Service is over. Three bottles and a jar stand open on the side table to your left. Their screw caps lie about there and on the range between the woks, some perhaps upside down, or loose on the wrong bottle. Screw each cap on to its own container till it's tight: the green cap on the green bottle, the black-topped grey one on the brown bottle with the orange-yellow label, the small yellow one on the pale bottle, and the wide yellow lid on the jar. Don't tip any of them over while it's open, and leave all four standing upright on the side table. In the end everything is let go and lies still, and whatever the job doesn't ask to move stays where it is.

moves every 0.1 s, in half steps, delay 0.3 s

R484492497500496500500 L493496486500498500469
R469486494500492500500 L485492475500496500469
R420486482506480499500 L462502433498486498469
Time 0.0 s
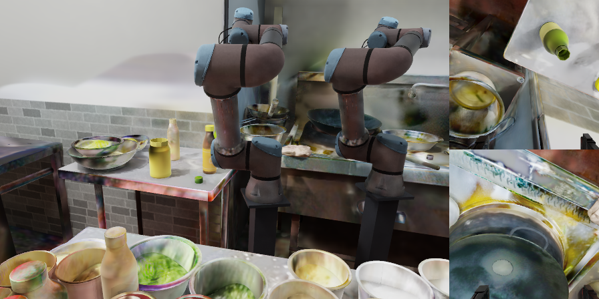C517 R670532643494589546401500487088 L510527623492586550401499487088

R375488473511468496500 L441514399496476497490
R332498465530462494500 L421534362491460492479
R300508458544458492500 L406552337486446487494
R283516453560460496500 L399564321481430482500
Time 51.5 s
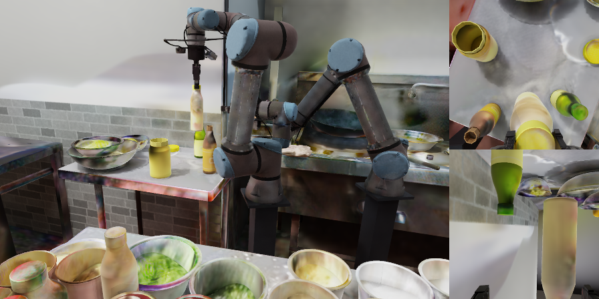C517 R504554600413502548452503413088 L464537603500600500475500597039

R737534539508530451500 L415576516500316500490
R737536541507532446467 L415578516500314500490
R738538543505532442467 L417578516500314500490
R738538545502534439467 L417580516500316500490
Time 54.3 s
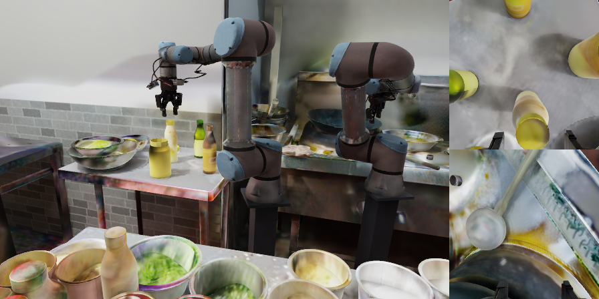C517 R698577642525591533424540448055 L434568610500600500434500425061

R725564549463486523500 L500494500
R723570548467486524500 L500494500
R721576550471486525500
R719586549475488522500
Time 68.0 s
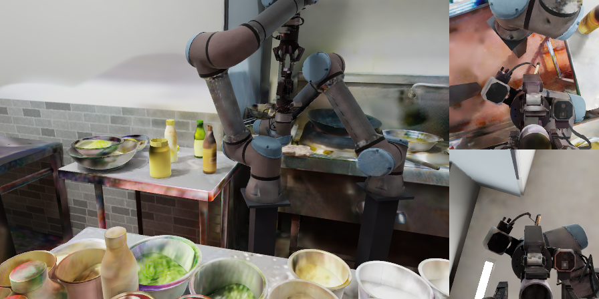C517 R566513597500400500445500416055 L566513597500600500416500554032

R471586541432514423510 L337544468500450500490
R466586548410518397500 L319574464500438502490
R463588554397518380500 L310592460500430502490
R462588556391518368500 L308604460500420500490
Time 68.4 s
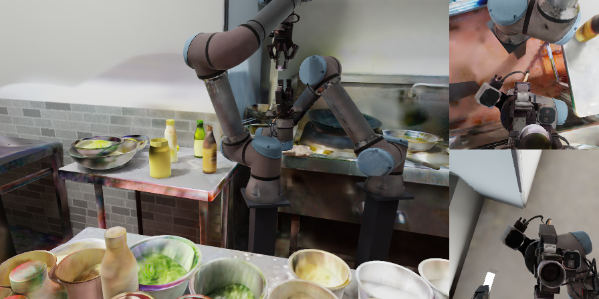C517 R564522600487402512443497418088 L555512595500600500411500545032

R462592556388516364500 L306612460500414500490
R465592552395512371500 L308618460500408500490
R470592547404510379500 L309620458500404500490
R478584540425508406500 L310624458500404500490
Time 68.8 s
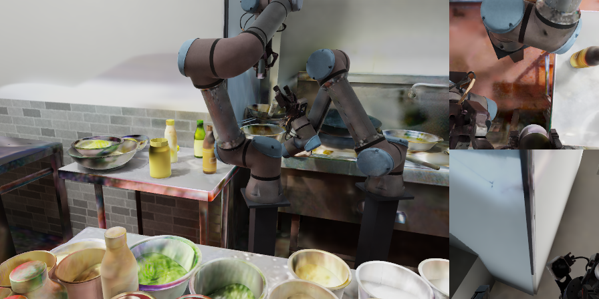C517 R559530608446434552435494425087 L532523591500600500401500516032

R480574537441506425500 L310624458500404500490
R489556526459504447500 L312626459500406500490
R495538515476502469500 L312628459500410500490
R499520506487500483500 L330622462500420500490
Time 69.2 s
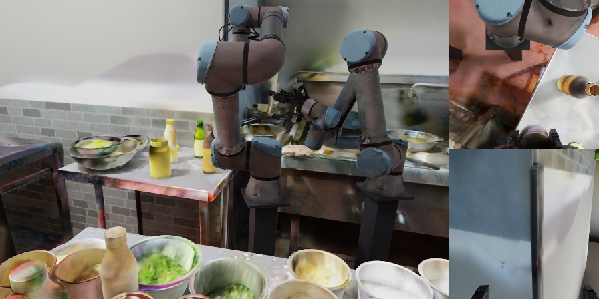C517 R555538613431477569430497429087 L511535587500600500402500482032

R502510502493500493500 L346616463500430500490
L383596471500448500490
L415578477500464500490
L448554486500478500490
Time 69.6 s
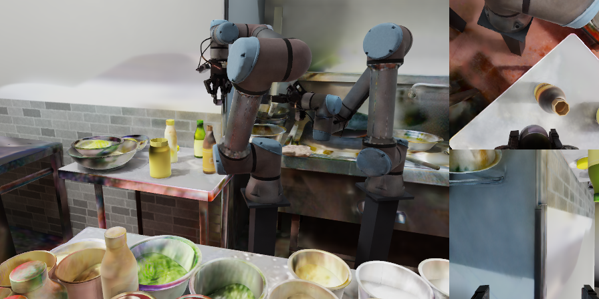C517 R554543616430499571429500430087 L490550583500600500415500447032

L469536492498488500490
L485522495498494500490
L492512498
L496508499
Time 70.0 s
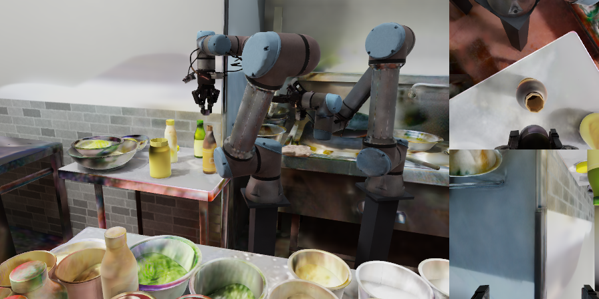C517 R554544616430501571429500430087 L477560580500600501427500432032

L498506500
L500506500
L500504498
hold
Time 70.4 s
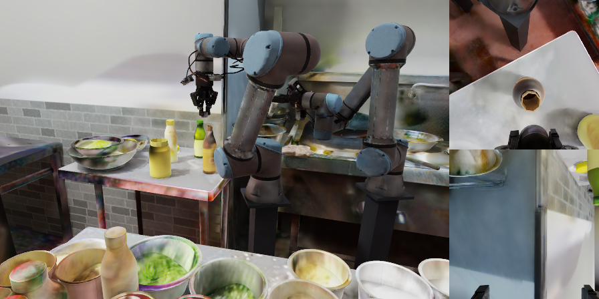C517 R554544615430500571429500430087 L476561580500600500427500431032

hold
hold
hold
hold
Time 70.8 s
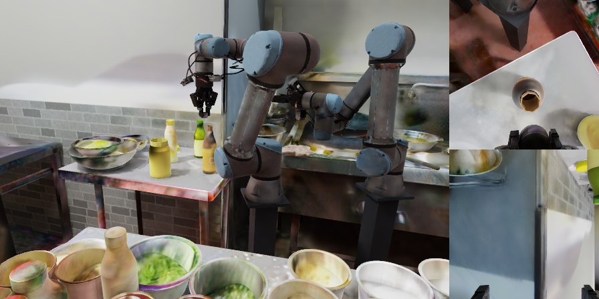C517 R554543615430500571429500430087 L476561580500600500428500431032

L510506492
L520516482
L530530471
L540544463
L535548468
L527552475
L517548485
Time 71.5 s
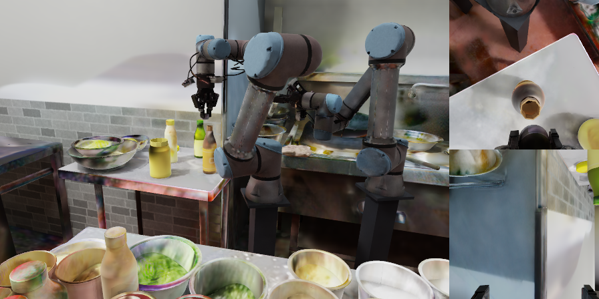C517 R554544616430500571429500430087 L478563578500600500428500431032

L510544492
L505536497
L502528498
L500522500
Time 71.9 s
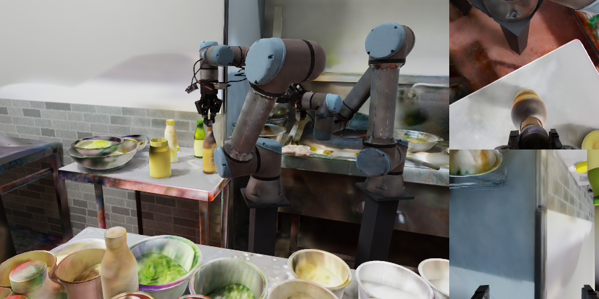C517 R554544616430500571429500430087 L482569575500600500428500431032

L500518500
L500512500
L500512498
L503510496
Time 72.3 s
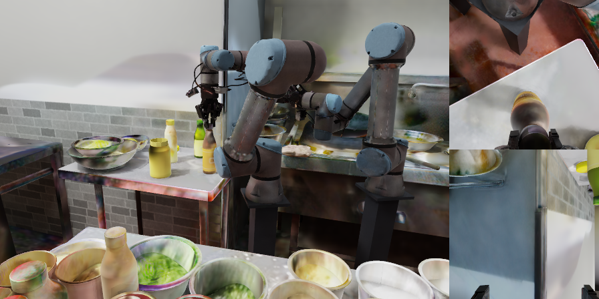C517 R554544616430500571429500430087 L482572574500600500428500431032

L503510496
L502510498
L500510500
L500510500
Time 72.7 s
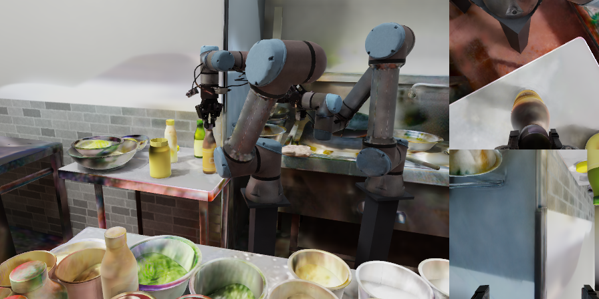C517 R554544616430500571429500430087 L482573575499600501428500431032

L502510498
L503510496
L503510496
L500510498
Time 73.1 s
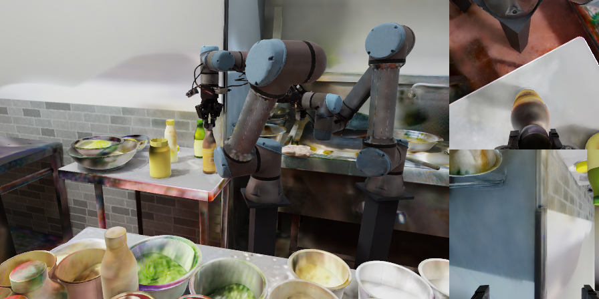C517 R554544616430500571429500430087 L482573575499600501428500431032

L500510498
L502510498
L502510498
L500502498498504500490
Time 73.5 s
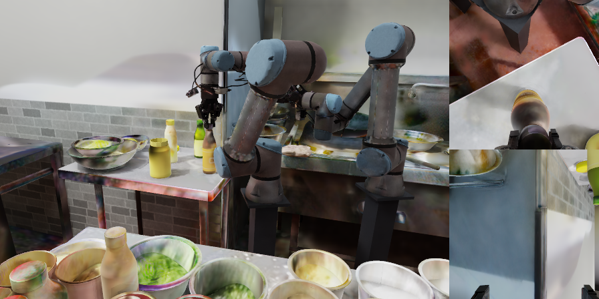C517 R554544616430500571429500430087 L482573575499600501428500431032

L500494500500508500490
L500494498500536500490
L500494498498562500490
L500494500500586500490
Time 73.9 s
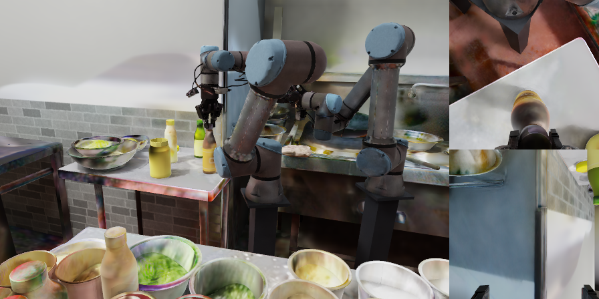C517 R554544616430500571429500430087 L482573574499600500427500431032

L500496500500602500490
L500500502500582500490
L500504502500558500490
L500508502500532500490
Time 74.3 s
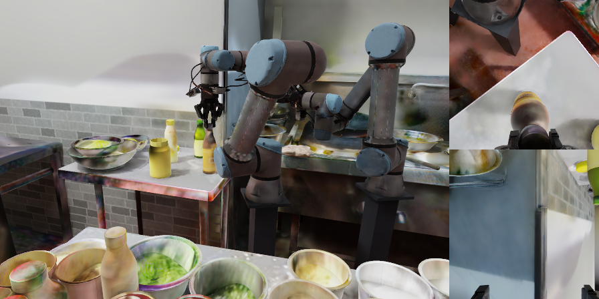C517 R554544616430500571429500430087 L482572574500600500414500449032

L500510502500516500490
L500510500500508500490
L500506500
L500506498
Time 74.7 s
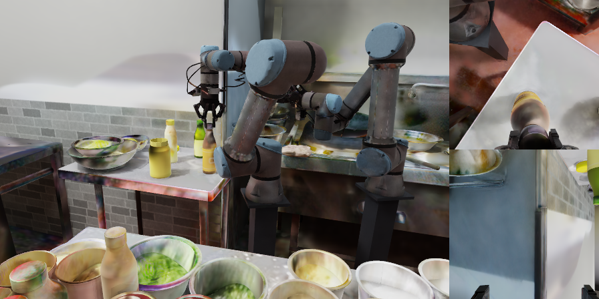C517 R554544616430500571429500430087 L482573574500600500403500475032

L502506498
L502506498
L502506498
L502506498
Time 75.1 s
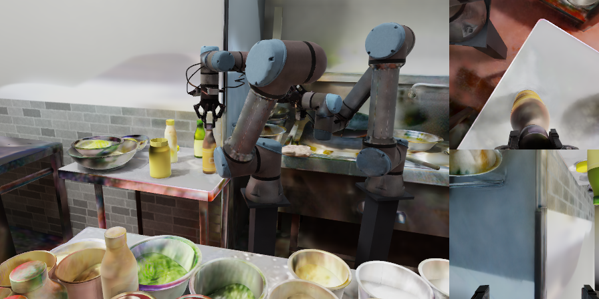C517 R554544616430500571429500430087 L482573575499600501403500476032

L500506498
L500506498
L500506498
L500506498
L501506496
L501506496
L501500496498504500490
L502494498498508500490
L502494498498536500490
L502492498498562500490
L500494500498586500490
L500496502500600500490
L500502502500582500490
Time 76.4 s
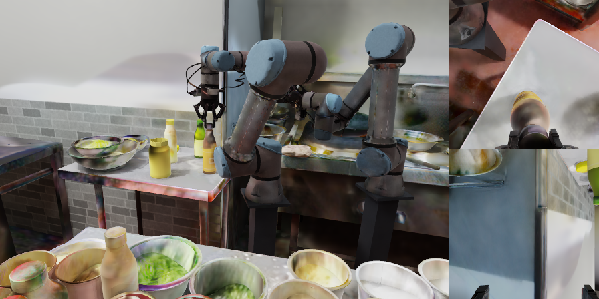C517 R554544616430500571429500430087 L482573574500600500402500482032

L500506502500556500490
L500508502500532500490
L500512500500516500490
L500508500500508500490
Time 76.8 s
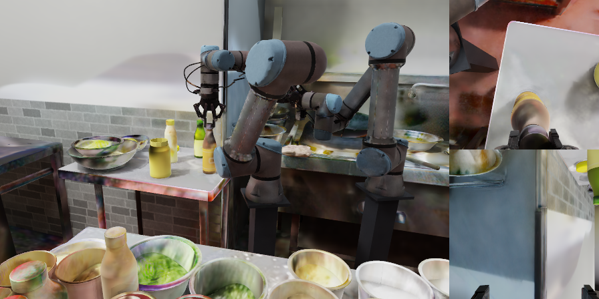C517 R554544616430500571429500430087 L482572574500600500402500518032

L500506500
hold
hold
hold
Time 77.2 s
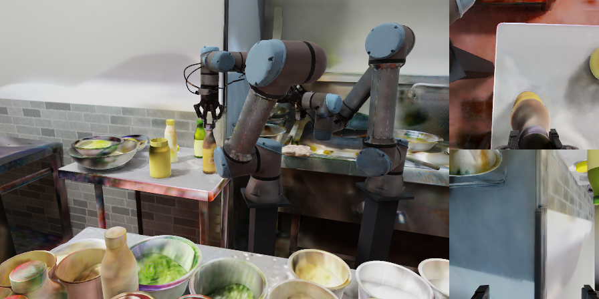C517 R554544616430500571429500430087 L482573574500600501404500528032

L500504500498518500490
L500506500498536500490
L500506500498552500490
L500506500498564500490
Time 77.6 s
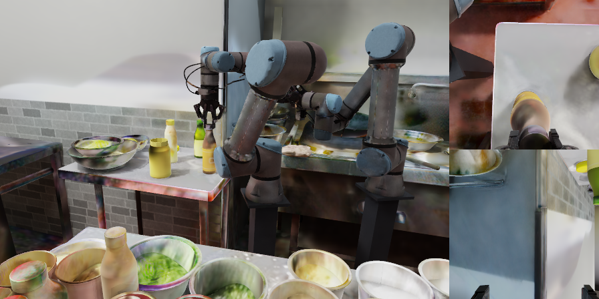C517 R554544616430500571429500430087 L482573574500600501404499529032

L500506500498568500490
L500506500500570500490
L500504500500564500490
L500504500500558500490
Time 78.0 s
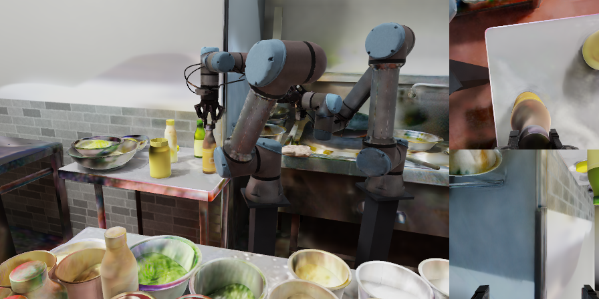C517 R554544616430500571429500430087 L482574574500600500411500546032

L500502500500554500490
L500502500500550500490
L500502500500548500490
L500502500500548500490
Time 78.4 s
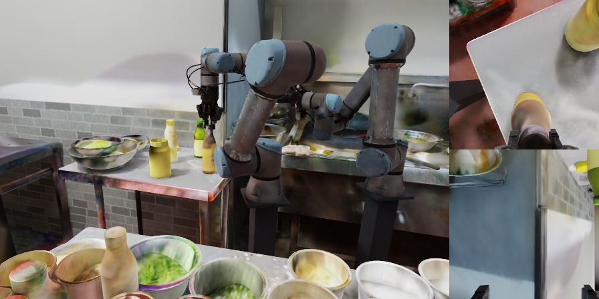C517 R554544616430500571429500430087 L482574574500600500427500568032

R487508495500498500500 L500502500500548500490
R476514489500494500500 L500502500498548500490
R440534476500488500500 L500500500498546500490
R409552464500480500500 L502500500498546500490
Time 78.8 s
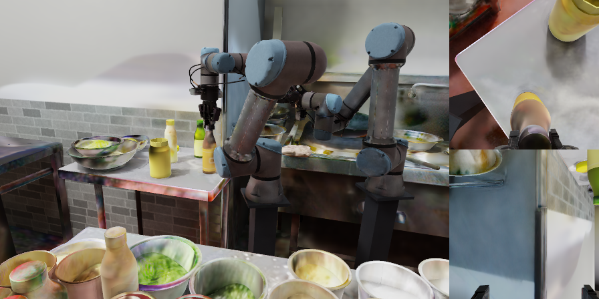C517 R554544616430500571429500430087 L482574574500600500442499582032

R376570449500474500500 L502500500498546500490
R351586440500470500500 L502500500498548500490
R334594432502470500500 L499486504500536500490
R326600431502470500500 L498472508500526500490
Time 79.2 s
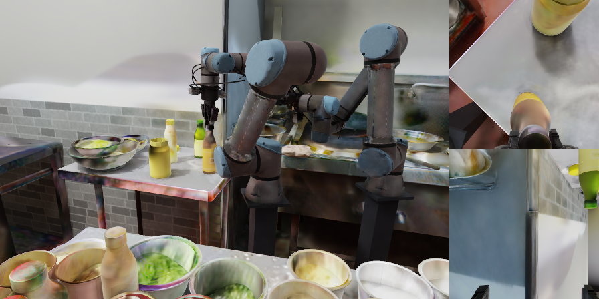C517 R548547613426501568432500426087 L482574574500600500459500591032

R320602430502470500500 L493442533500518500490
R318602431500472500500 L491414557500514500490
R317600437500474500500 L486388591500512500490
R316598441500474500500 L481372618500512500490
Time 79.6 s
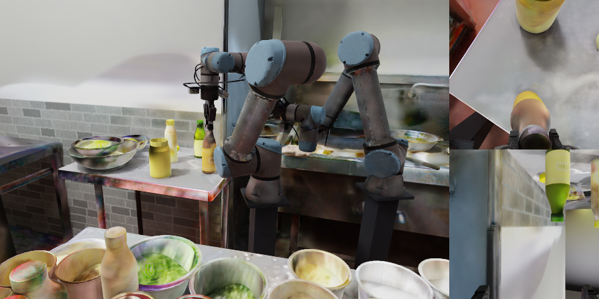C517 R529558606419500558442500419087 L482573575500600500474500597032

R330586454500478500500 L479374626500512500490
R342574465500482500500 L479382628500510500490
R376554479500488500500 L483408605500508500490
R404536489500492500500 L488430583500506500490
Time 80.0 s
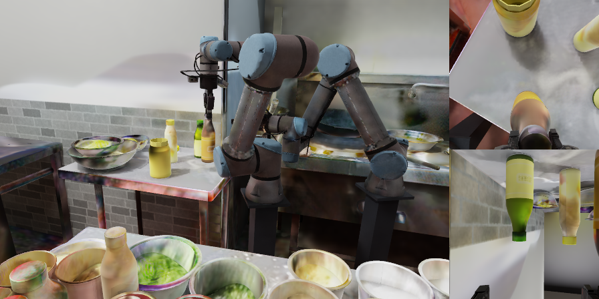C517 R507570599413500549451500413087 L481561584500600500479500598032

R438522496 L493456556
R464512499 L495474534
R480506500 L498486520
R490504500 L498492510
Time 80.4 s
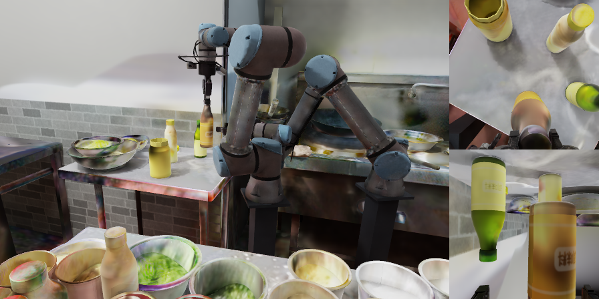C517 R491577596410500543457500410087 L478549597500600500483500599032

R494502501 L499494506
L499496504
L499498504
hold
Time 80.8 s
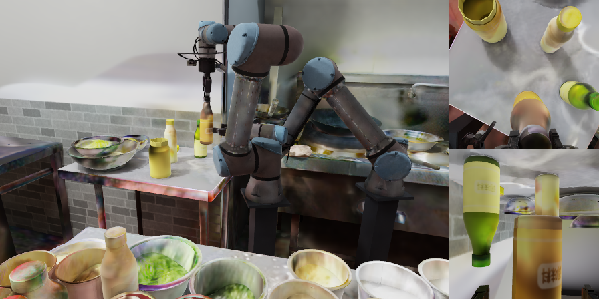C517 R487578596409500543457500409087 L478547600500600500484500599032

hold
hold
hold
hold
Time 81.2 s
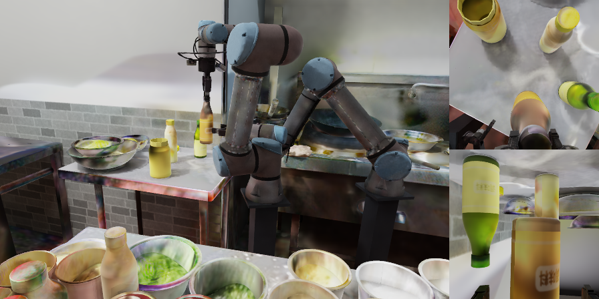C517 R487578596409500542458500409087 L478547600500600500484500599032

R487500504
R472502509
R442502523
R416502534
R415500536
R424500534
R447500522500500500460
R469500514500500500460
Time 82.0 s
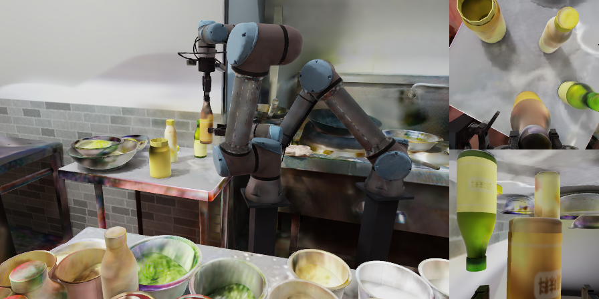C517 R481578598409500542458500409087 L478547600500600500484500599032

R482500507500500500460
R491500504
R496500501500500500460 L500500498500518500490
R498500502500500500460 L500500498500536500490
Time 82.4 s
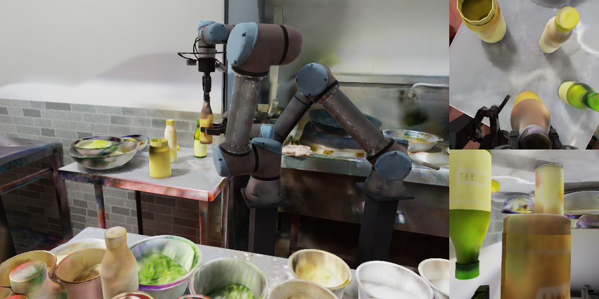C517 R474578601409500542458500409079 L478547600500600500484500599032

R500500500500500500460 L500502500500570498490
R500500500500500500460 L500502500500596498490
R500500500500500500460 L500502500500618498490
L500502500500634500490
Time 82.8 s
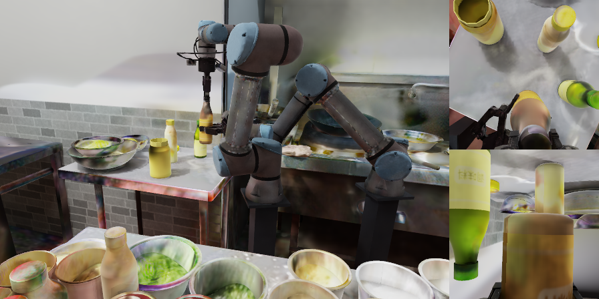C517 R473578601409500543457500409062 L478547600499600500490500600032

L500502500500642500490
L500502500500646500490
L500502500500612500490
L502502500500576500490
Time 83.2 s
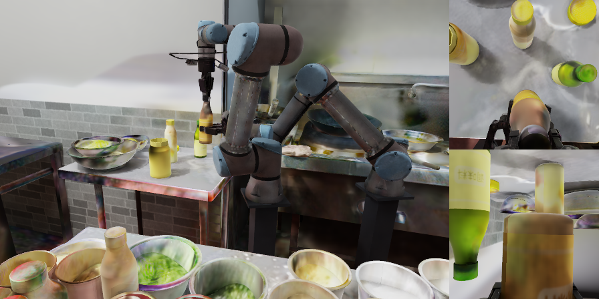C517 R473578601409500542458500409062 L478547600500600500535500594032

L500502498500544500490
L500502498500522500490
L500502498498510500490
hold
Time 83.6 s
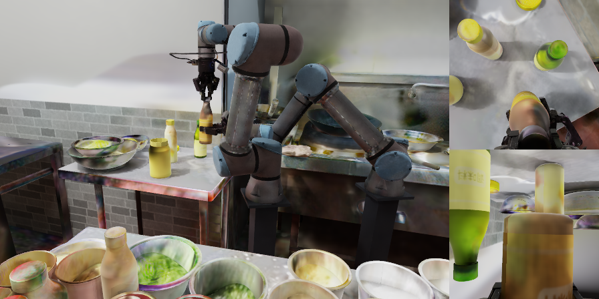C517 R473578601409501542458500409062 L478547600500600500575500566032

hold
hold
R502498500500500500526
R502498502500500500526
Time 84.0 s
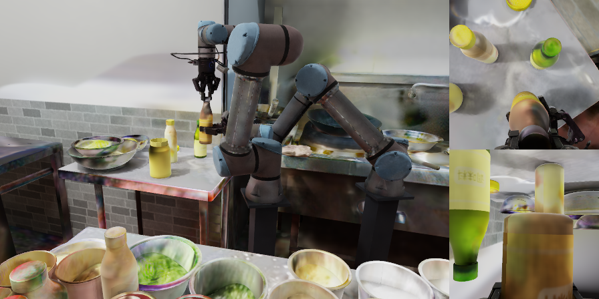C517 R473578601409501542458500409062 L478547600500600500580500560032

R502498502500500500526
R502498502500500502526
R515496495500500502526
R529500487500500500512
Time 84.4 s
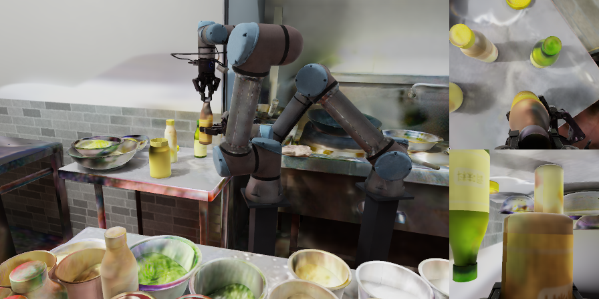C517 R473579601409501542458500409062 L478547600500600500580500560032

R567500468
R603500451
R640500442
R667500439
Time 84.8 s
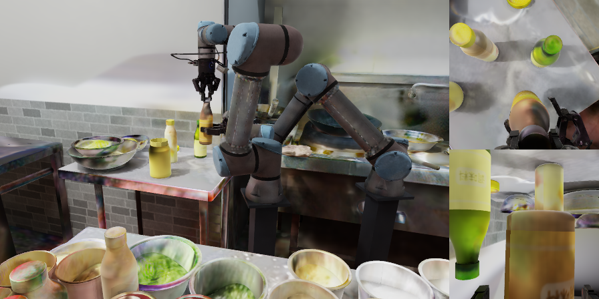C517 R475578600409500542458500409088 L478548600500600499580500560032

R684500465500508500500
R693500491500514500500
R694500528500520500500
R695500557500526500500
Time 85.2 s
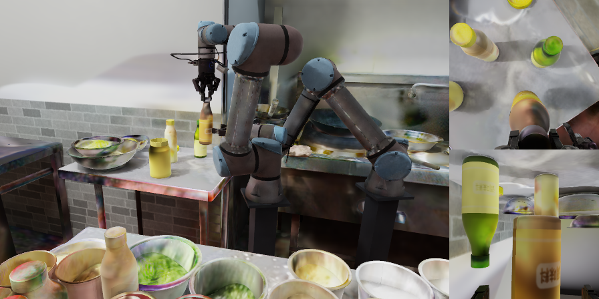C517 R490578595410500543457500410088 L478548600500600499580500561032

R693500577500530500500 L510506512500492500490
R691500587500534498500 L518512524500484500490
R688500592500536498500 L525518538500448500490
R687500594500538498500 L531524547500412500490
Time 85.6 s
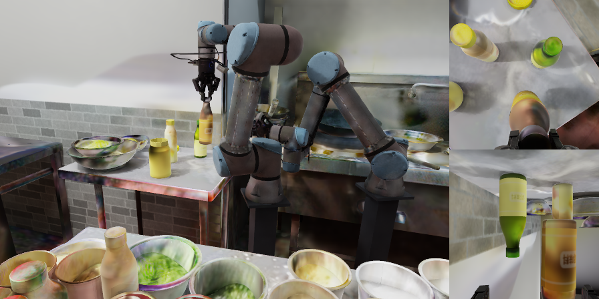C517 R516578598414500551449500414088 L478547600500600500580500561032

R674500589500536500500 L535528550500376500490
R661502583500536500500 L537530552500348500490
R628502564500528500500 L537530552500332500490
R599502548500522500500 L535530550500322500490
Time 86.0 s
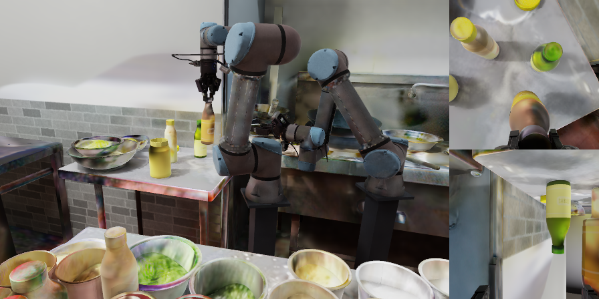C517 R536578608421500561439500421088 L481549604500600500567500574032

R563502531500514500500 L535530552500314500490
R537502518500508498500 L537532552500306500490
R518504510 L536534554500298500490
R509504506 L538536554500292500490
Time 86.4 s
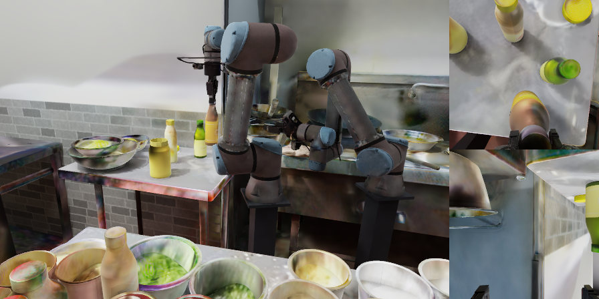C517 R554578617430499572428500430088 L485552611500600500503500600032

R504504503 L540538557500284498490
L540538557500278498490
L541542559500270498490
L541544559500264498490
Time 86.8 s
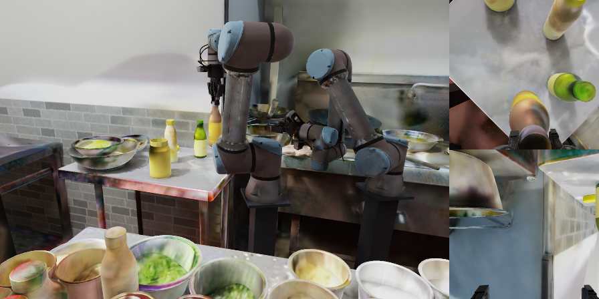C517 R556578618431500573427500431088 L488555616500600501441499581032

L543548560498274498490
L543554560498282498490
L539570552498314500490
L532584543498348500490
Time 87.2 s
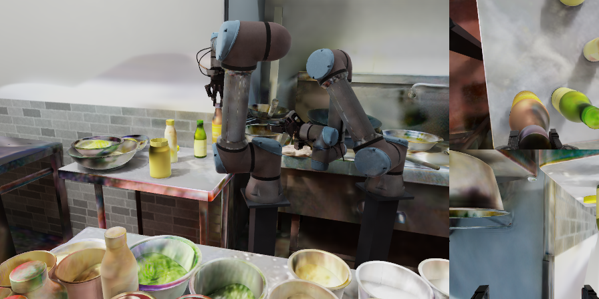C517 R556578618431500573427500431088 L491557621500600501406499535032

L524586531498386500490
L518582520498424500490
L510566510500456500490
L505554503500478500490
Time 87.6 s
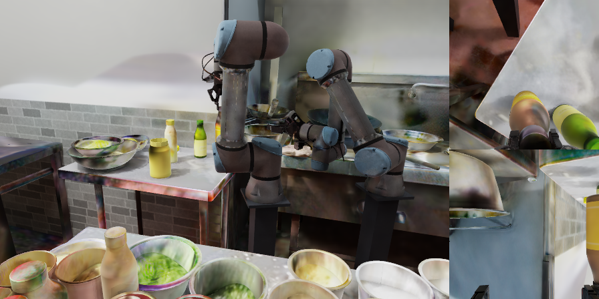C517 R556578618431500573427500431088 L495563626500600501404500470032

L502536500500490500490
L502524498
L500514498498498500523
L500508498498498500523
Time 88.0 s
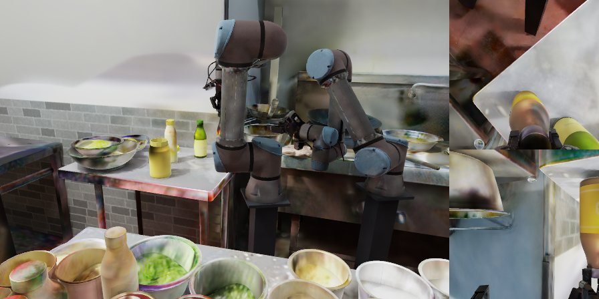C517 R556578618431500573427500431088 L497572628500600501415500448032

L500496498498500500523
L500484498498500500523
L500462498500500500521
L500442498500500500506
